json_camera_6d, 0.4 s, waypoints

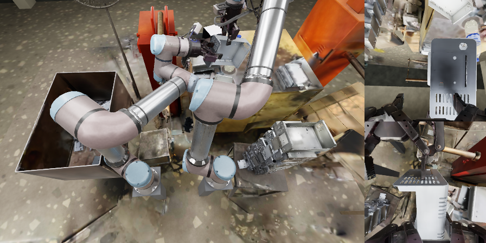R 222 -412 809, 2 51 86, -32 -81 49, 51. L 171 -343 771, 91 -11 41, -32 -81 49, 88. Camera 1013, 0 -50 -87
{"right": {"position": [0.222, -0.412, 0.809], "rotation": [-0.947, 0.289, -0.143, -0.321, -0.813, 0.486], "gripper": 0.051}, "left": {"position": [0.171, -0.343, 0.771], "rotation": [-0.277, 0.573, 0.771, -0.316, -0.812, 0.490], "gripper": 0.088}}

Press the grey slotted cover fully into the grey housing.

{"right": {"position": [0.220, -0.412, 0.809], "rotation": [-0.946, 0.288, -0.146, -0.322, -0.812, 0.486], "gripper": 0.010}, "left": {"position": [0.173, -0.343, 0.771], "rotation": [-0.276, 0.573, 0.772, -0.317, -0.812, 0.490], "gripper": 0.088}}
